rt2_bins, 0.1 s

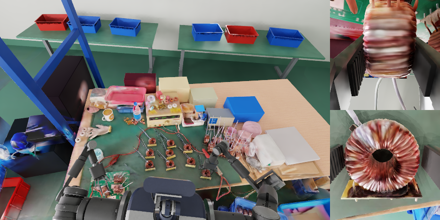R 413 -294 22, -4 0 -100, -4 -100 0, 73. L 197 424 58, -68 -45 -58, 57 -82 -3, 37. Camera -114 9 1329, 66 4 -75, 9 -100 3

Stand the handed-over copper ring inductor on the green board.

0 128 128 128 128 127 128 143 128 128 128 128 128 128 49
